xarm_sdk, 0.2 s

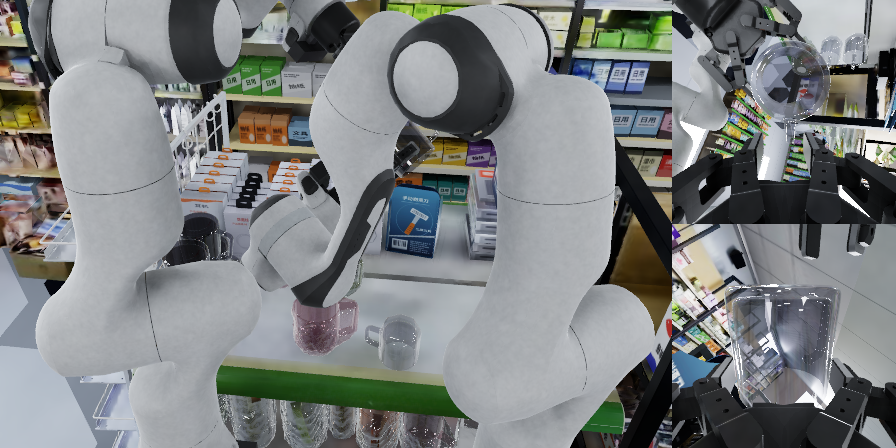R 414 -65 358, 59 -71 38, -65 -14 74, 79. L 462 -19 469, -43 -70 -57, 90 -36 -25, 37. Camera -472 -45 838, 81 10 -58, 12 -99 0
right.set_servo_cartesian([413.9, -64.7, 358.3, 62.7, -33.2, 55.7])
right.set_gripper_position(786)
left.set_servo_cartesian([462.0, -19.4, 469.2, -156.4, 51.7, 87.3])
left.set_gripper_position(368)

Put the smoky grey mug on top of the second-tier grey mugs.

right.set_servo_cartesian([406.8, -60.1, 372.3, 60.2, -33.5, 55.5])
right.set_gripper_position(386)
left.set_servo_cartesian([454.2, -22.7, 479.8, -154.8, 52.7, 86.6])
